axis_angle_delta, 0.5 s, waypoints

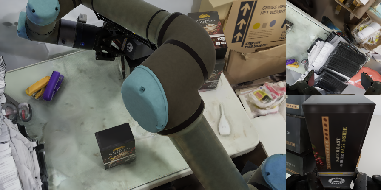R 549 -307 217, -72 -60 -34, -11 -39 92, 60. L 374 271 428, 51 0 -86, -1 100 -1, 88. Camera 137 195 1007, 30 -41 -86, -81 -59 0

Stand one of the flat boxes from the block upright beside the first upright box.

right position: 0.2 1.5 3.8; rotation: -0.18 -0.66 -0.73 1.2; gripper: 6.0
